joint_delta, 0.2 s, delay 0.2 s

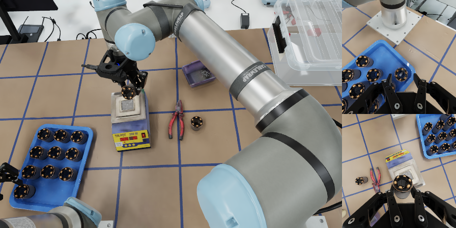R joints 121 -47 48 -83 -82 -131, 552 159 199, -20 6 -98, 30 95 -1, 50. L joints -29 -89 -127 -74 98 201, 235 598 91, -30 -23 -93, -61 79 0, 70. Camera 179 -8 793, 41 4 -91, -3 -100 -6

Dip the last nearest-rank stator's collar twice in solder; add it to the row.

R475537424599559464460 L500500500500500500501
